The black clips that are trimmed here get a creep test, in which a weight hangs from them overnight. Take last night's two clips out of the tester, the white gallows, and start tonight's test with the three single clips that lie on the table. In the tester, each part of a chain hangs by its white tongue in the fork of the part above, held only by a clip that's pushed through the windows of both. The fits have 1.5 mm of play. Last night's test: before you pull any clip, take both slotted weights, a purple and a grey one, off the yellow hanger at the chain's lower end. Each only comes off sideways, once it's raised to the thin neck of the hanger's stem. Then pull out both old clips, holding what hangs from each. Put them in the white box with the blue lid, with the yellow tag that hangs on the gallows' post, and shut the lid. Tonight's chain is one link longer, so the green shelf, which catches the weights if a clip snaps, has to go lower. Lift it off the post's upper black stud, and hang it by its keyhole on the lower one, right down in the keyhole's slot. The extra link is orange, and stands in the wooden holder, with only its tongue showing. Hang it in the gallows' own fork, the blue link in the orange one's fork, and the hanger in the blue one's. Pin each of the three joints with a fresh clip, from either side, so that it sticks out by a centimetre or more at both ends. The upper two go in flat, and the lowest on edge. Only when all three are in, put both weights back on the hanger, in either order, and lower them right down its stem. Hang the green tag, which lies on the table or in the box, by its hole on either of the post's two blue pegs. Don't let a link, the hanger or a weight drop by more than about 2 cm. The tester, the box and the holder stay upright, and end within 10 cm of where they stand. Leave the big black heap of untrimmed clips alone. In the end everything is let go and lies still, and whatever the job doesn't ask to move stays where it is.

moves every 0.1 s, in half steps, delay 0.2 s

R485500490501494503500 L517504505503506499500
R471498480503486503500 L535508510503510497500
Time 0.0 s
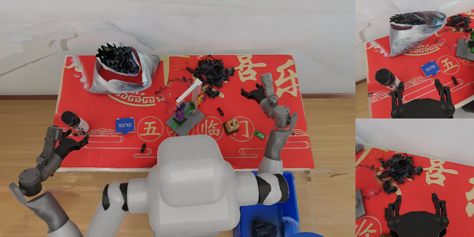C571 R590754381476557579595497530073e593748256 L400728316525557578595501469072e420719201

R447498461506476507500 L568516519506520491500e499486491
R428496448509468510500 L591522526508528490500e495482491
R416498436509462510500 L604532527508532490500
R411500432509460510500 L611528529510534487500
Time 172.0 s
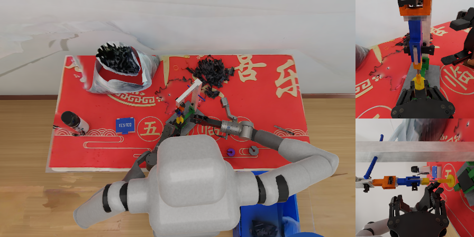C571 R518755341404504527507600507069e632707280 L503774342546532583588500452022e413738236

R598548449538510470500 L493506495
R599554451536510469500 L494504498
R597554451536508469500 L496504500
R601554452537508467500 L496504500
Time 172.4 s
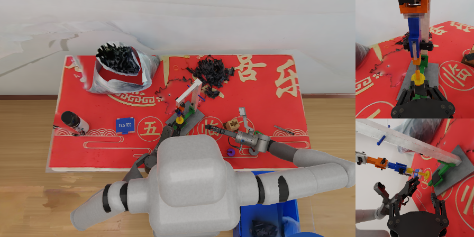C571 R538764332408516537529590533069e638695271 L502774340546533583588500452022e411736234

R603554453535506467500 L496504500
R607548453533508466500 L496504500
R609544453534510464500 L496504500
R611536450535508462500 L496504499
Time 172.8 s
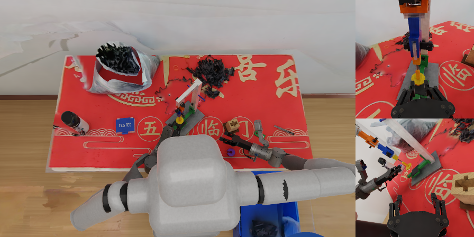C571 R559775324416525548551567554069e640688266 L502774340546533583588500452022e411736234

R613528450533508461500 L496504499
R613526449529510460500 L498504499
R612524446528512457500
R591526455524510462500
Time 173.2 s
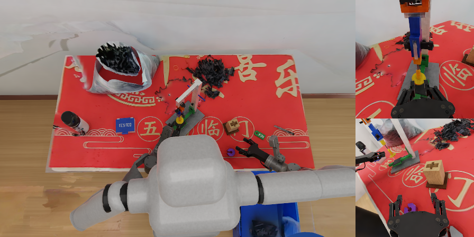C571 R582781315428532561569533564069e641683264 L501774340545533583588500452022e411736234

R575528463517508468500
R546524477510504480500
R527516487506502490500
R509508495505502498500
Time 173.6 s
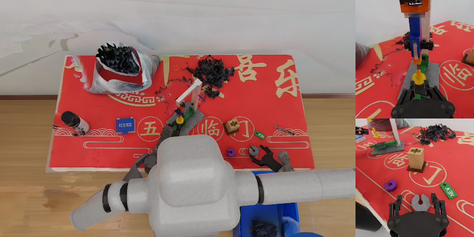C571 R600787307442540571578503562069e641683263 L501774340545533583588500452022e411736234

R500502496
R497500497
R497498497
R497498497
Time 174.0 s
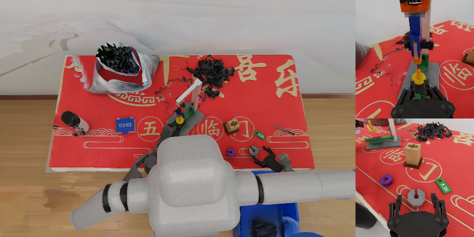C571 R603788306444541573579498561069e641684263 L501774340545533583588500452022e411736234

R495500496
R494500498
hold
hold
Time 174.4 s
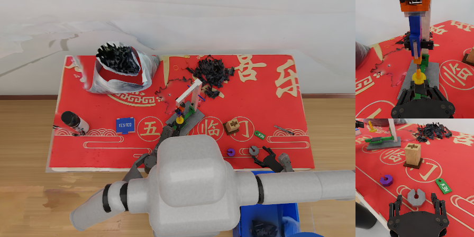C571 R603788306444540573579498561069e641684262 L501774340545533583588500452022e411736234

hold
hold
hold
Re501498509
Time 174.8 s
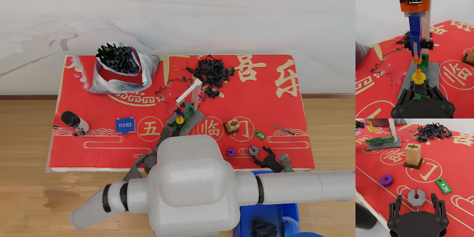C571 R603788306444540573579499562069e641684262 L501774340545533583588500452022e411736234

Re500496511
R496508505
R494516510
R489526517
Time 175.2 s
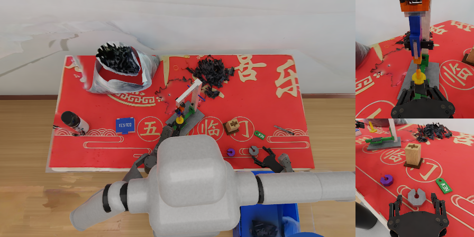C571 R603789306444540573579499562069e641685261 L501774340545533583588500452022e411736234

R485530522
R485524520502498501500
R489518517
R495514513
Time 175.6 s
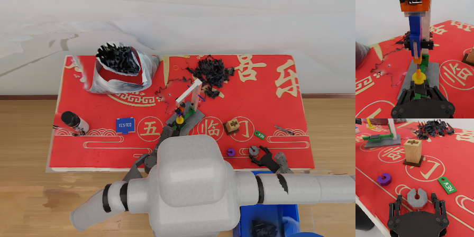C571 R601794309443540572578499562069e640689258 L501774340545533583588500452022e411736234

R494510509
R495506507
R496504505
R497502503e499504487
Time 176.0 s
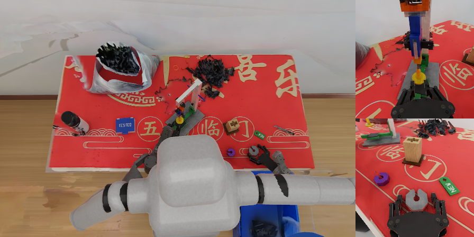C571 R600797311443539572578499562069e640693257 L501774340545533583588500452022e411736234

R497500503e499502487
hold
R496500499
R496500499
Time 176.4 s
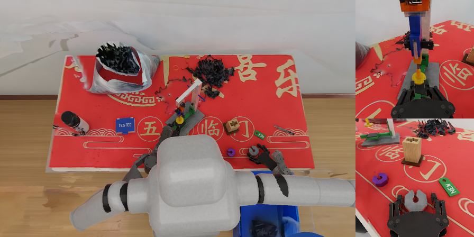C571 R600797311443539572578498562069e640693255 L501774340545533583588500452022e411736234

R496500500
R496500500
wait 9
R500500500500500500460
R500500500500500500460
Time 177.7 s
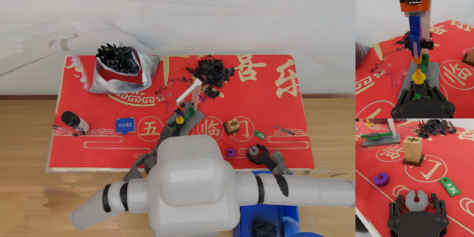C571 R599797311443539572578499562069e640693255 L501774340545533583588500452022e411736234

R500500500500500500460
R500500500500500500460
R500500500500500500460
R500500500500500500460
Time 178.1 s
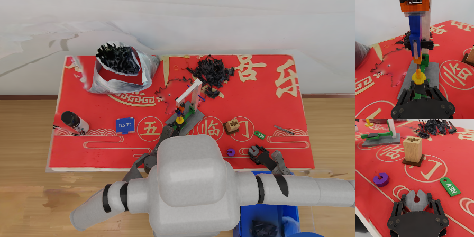C571 R599797311443539572578499562050e640693255 L501774340545533583588500452022e411735234

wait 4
R500488500 L489510489
R500474500 L480522481
R498464499 L461544463
R494462500 L447558451
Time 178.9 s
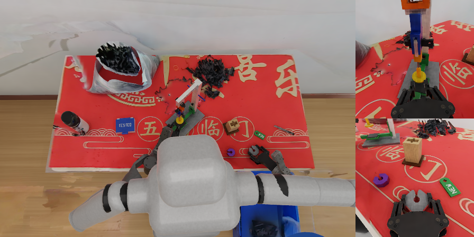C571 R599796311443539572578499562050e640692256 L500775338545533583588500452022e409734233

R468464509499496502490 L447562449
R445466519499494502490 L455552456
R418468532499494502490 L471534469
R403468538500494504490 L482522480e500490485
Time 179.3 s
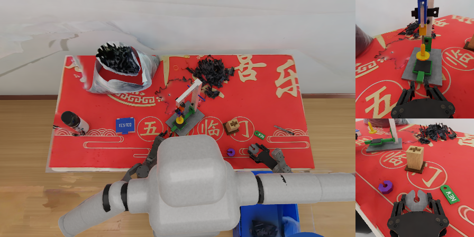C571 R595789312442540571578499563050e641685260 L490785330545533583588500452022e405727230

R391466540500494504490 L493508491e503496488
R391470540501494503490
R389468541503494503490 L502496501
R390468542503494503490 L504496501
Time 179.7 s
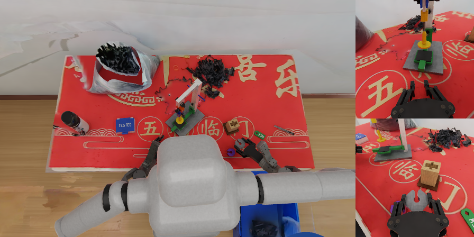C571 R576785319439541568575501566050e641684262 L487790326545534583588500452022e403725228

R390466542503494503490 L504496501
R390464542506496502490 L504496501
R390460542506496502490 L504496501
R391458545505496504490 L504496501
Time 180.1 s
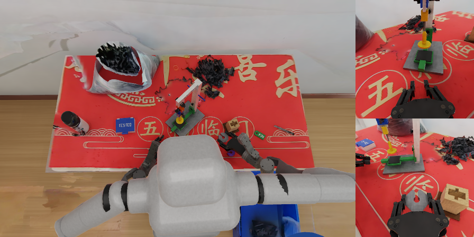C571 R554781326436541565572501570050e640691259 L487790326545534583588500452022e403725228

R393456546505496504490e467594469
R393456546503496503490e456604476
R395458546503498503490
R394458544504496501490
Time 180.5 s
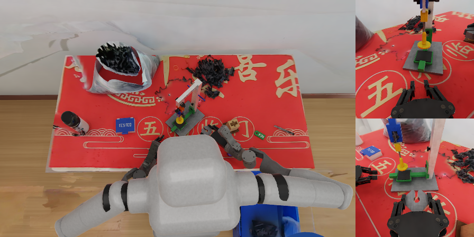C571 R532775334434541563569500572050e635708254 L487789326545533583588500452022e404725228

R410462535
R428466529503496503490
R454478518
R470484511
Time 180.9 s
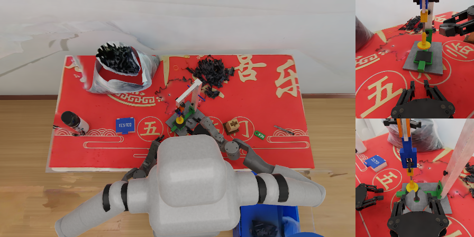C571 R514769341433541562567499574050e625725256 L487789326545533583588500452022e404725228

R487492506
R496496505
hold
hold
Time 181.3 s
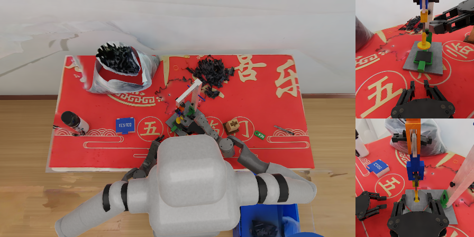C571 R508767343432540561567500574050e621730258 L487789326545533583588500452022e404725228

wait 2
R489500506
R480500513
R474500522
R472498527
R476498523
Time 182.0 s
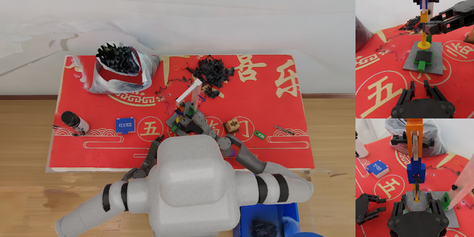C571 R506767345432540562567499574050e618732259 L487789326545533583588500452022e404725228

R481498516
R490500509
R497498503
R500508500
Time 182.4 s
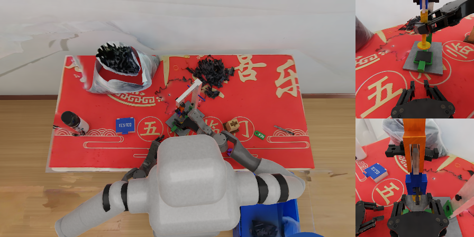C571 R502767349432540562567499574050e614736262 L487789326545533583588500452022e404725228

R500516500
R501522498
R499522497
R499530497
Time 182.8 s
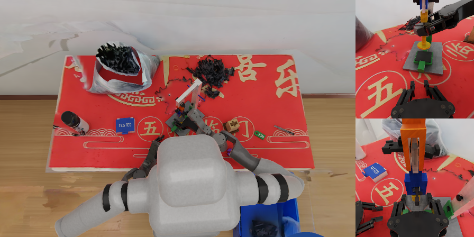C571 R502769349432540562567499574050e614736263 L487789326545533583588500452022e404725228

R499536497
R501534498
R501526498
R499516497
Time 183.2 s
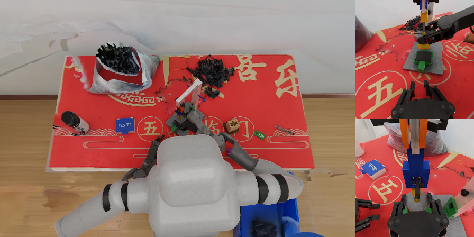C571 R502775349432539562567499574050e613737262 L487789326545533583588500452022e404725228

R499512497
R498506499
hold
hold
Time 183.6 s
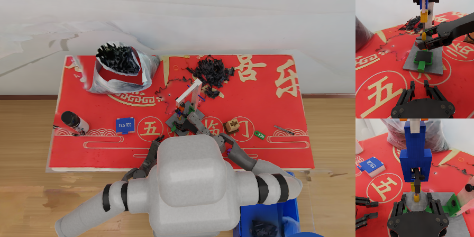C571 R502778349432540562567499574050e612738262 L487789326545533583588500452022e404725228

hold
hold
R501500498502500501520
R501500498502500501520
R501502498500500500517
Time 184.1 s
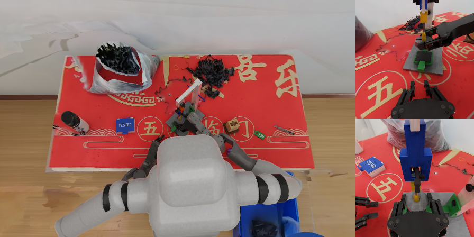C571 R501778349432539562567499574051e612738262 L487789326545533583588500452022e404725228

R501506498
R503504499
R503504499
hold
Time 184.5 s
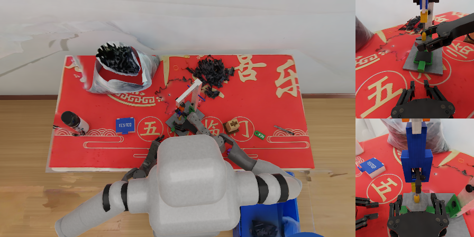C571 R501778349432538562567499574068e613737262 L487789326545533583588500452022e404725228

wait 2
R513500488
R526498478
R545496464498498499500
R558496452
R580506446500484500500
R594516443500472500500
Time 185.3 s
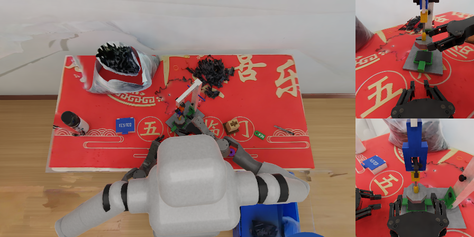C571 R507777344431539561566499575068e619732259 L487789326545533583588500452022e404725228

R613526449500472496500
R616528447500472496500
R617528446500472496500e540412501
R619528446500472496500e529426503
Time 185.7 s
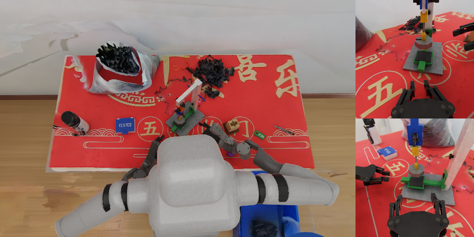C571 R526778332420537547551500586068e633713257 L487789326545533583588500452022e404725228

R616524443499472497500
R617520444500474496500
R615516445500474496500
R615516445500474496500
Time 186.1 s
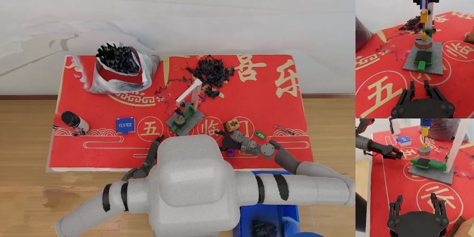C571 R548782320412537529531500595068e639699258 L487789326545533583588500452022e404725228

R596522454500480496500
R576526461500484496500
R545522475499490497500
R524522488501494498500
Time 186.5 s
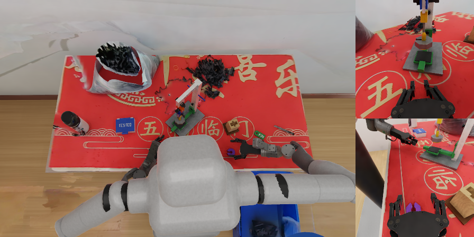C571 R568785309408538513514499599068e640693260 L487789326545533583588500452022e404725228

R507510494
R502504501
hold
hold
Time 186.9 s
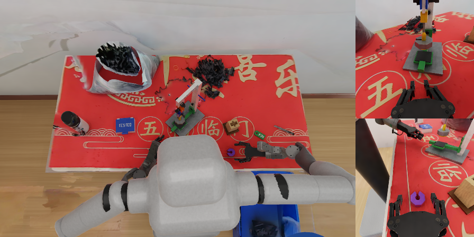C571 R573788306408539509509499600068e639695259 L487789326545533583588500452022e404725228

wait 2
R493514501500500500491
R486526503500498500491
R479532504500498500494
R479534509
R484526507
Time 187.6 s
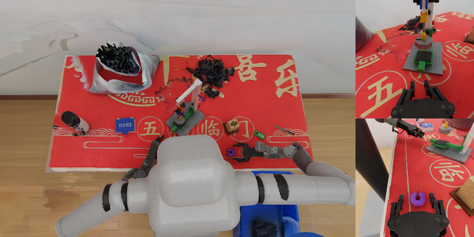C571 R571791306408539508508499600061e638699258 L487789326545533583588500452022e404725228

R490518504
R495512502
R495508502
R497504501
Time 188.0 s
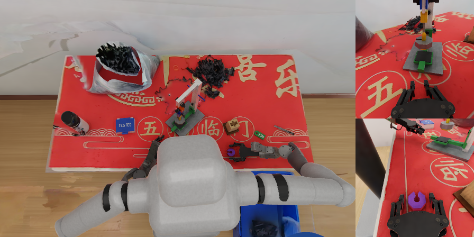C571 R568796307408539508508498600060e636705257 L487789326545533583588500452022e404725228

hold
hold
hold
R500502500500498500460
R500502500500498500460
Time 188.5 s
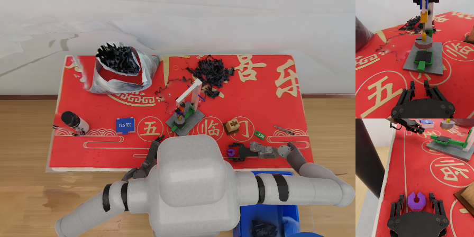C571 R568797307408539508508498600060e636706257 L487789326545533583588500452022e404725228

R499500502500500500460
R500500500500500500461
R500500500500500500461
R500500500500500500461
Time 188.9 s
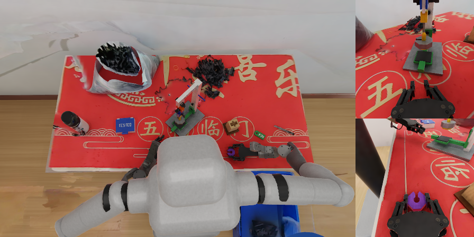C571 R568797307408539507507498600040e636707258 L487789326545533583588500452022e404725228

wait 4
R500484500
R500468500
R491456507
R480452513
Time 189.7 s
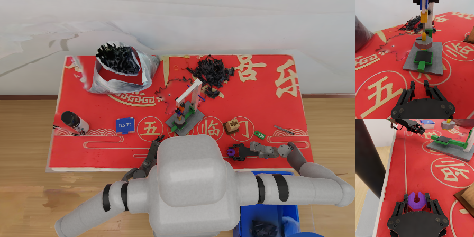C571 R568795307408539507508499600040e636705258 L487789326545533583588500452022e404725228

R450450534501502503490
R423454551
R406456563501504503490
R399458569503506503490
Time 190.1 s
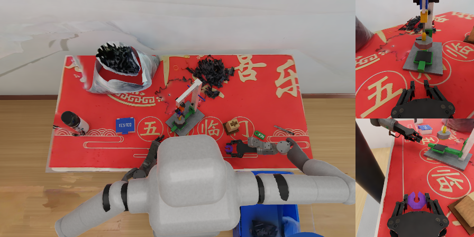C571 R561787311409540508509500600040e638700259 L487789326545533583588500452022e404725228

R397458569503504503490
R397454569503504503490
R397450569505506504490
R396450566503506503490e463568517
